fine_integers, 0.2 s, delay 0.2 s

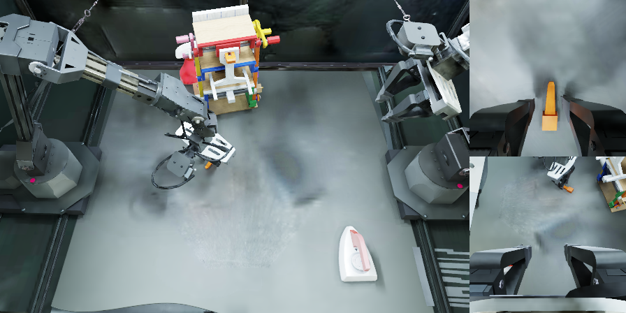R -4 -257 316, 0 60 -80, 100 -1 -1, 37. L 64 80 21, 6 -3 -100, 54 84 1, 30. Camera -428 0 810, 54 2 -84, 2 -100 -1
-440,-25748,31564,-18591,-18437,-6125,3735,6406,7957,2122,8658,29519,-173,3028

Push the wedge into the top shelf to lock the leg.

-439,-25748,31564,-18588,-18443,-6120,3782,6652,8010,1396,8602,29530,-173,3110
